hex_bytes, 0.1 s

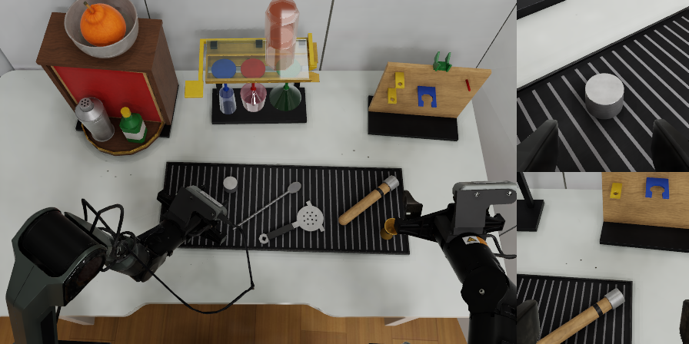R 292 744 269, -4 58 81, 100 1 4, 80. L -97 941 337, 51 50 70, 80 1 -60, 52. Camera 1001, 0 92 39, 100 0 0

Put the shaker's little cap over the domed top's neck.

80080080080080080032C8027F388180080080077D
